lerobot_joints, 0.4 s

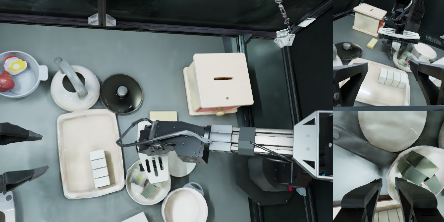R joints -12 13 23 10 57 156, 35 -108 26, -16 -3 -99, -98 -13 17, 21. L joints 6 -27 67 -8 -23 -11, 50 120 177, 14 -94 -30, -93 -23 28, 62. Camera 1 -1 774, 21 -22 -95, -5 -97 22
{"right_j1.pos": -11.8, "right_j2.pos": 12.8, "right_j3.pos": 23.5, "right_j4.pos": 10.2, "right_j5.pos": 56.5, "right_j6.pos": 156.1, "right_grip.pos": 34, "left_j1.pos": 6.4, "left_j2.pos": -27.0, "left_j3.pos": 66.7, "left_j4.pos": -7.8, "left_j5.pos": -22.7, "left_j6.pos": -10.8, "left_grip.pos": 100}

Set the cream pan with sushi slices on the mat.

{"right_j1.pos": -12.7, "right_j2.pos": 9.4, "right_j3.pos": 20.5, "right_j4.pos": 9.5, "right_j5.pos": 63.0, "right_j6.pos": 156.6, "right_grip.pos": 35, "left_j1.pos": 6.4, "left_j2.pos": -27.0, "left_j3.pos": 66.7, "left_j4.pos": -7.8, "left_j5.pos": -22.7, "left_j6.pos": -10.8, "left_grip.pos": 100}
